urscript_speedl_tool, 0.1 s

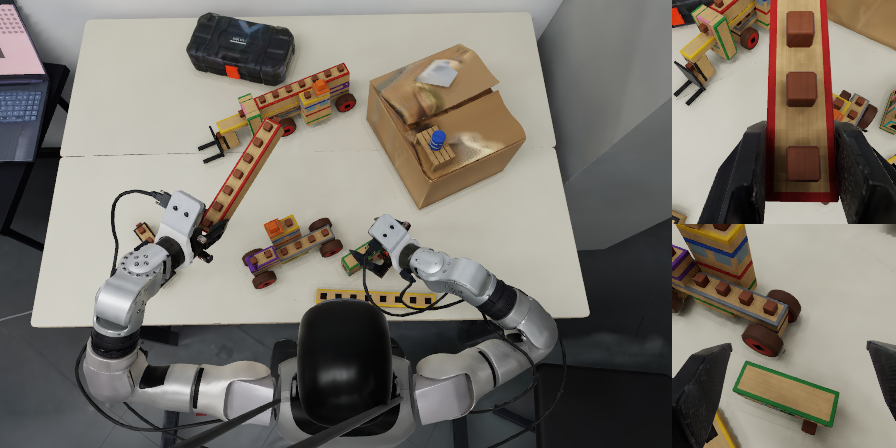R 50 886 273, -65 56 51, 62 0 79, 78. L -213 757 266, 42 59 69, 86 -2 -51, 31. Camera 1034, -1 95 32, 100 1 0

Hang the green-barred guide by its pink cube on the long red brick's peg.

speedl(in_tool([0.000, 0.000, 0.000, 0.00, 0.00, 0.00]), a=5) # right
rq_move(10) # right
speedl(in_tool([-0.057, 0.095, 0.053, -0.47, -0.16, 0.48]), a=5) # left
rq_move(255) # left
